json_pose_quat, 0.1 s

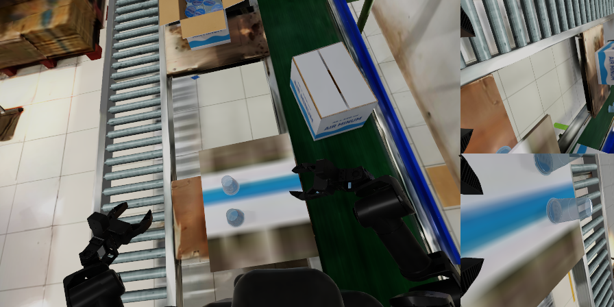R 391 -96 144, 22 77 -59, 96 -29 -2, 71. L 368 443 185, 76 -31 -56, -37 -93 1, 94. Camera 160 -2 1032, 38 12 -92, -9 -98 -16
{"right": {"position": [0.391, -0.096, 0.144], "rotation": [0.275, -0.718, -0.530, -0.358], "gripper": 0.071}, "left": {"position": [0.368, 0.443, 0.185], "rotation": [0.094, 0.868, -0.164, 0.458], "gripper": 0.094}}

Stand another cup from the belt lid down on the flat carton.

{"right": {"position": [0.393, -0.203, 0.095], "rotation": [0.225, -0.772, -0.490, -0.336], "gripper": 0.072}}
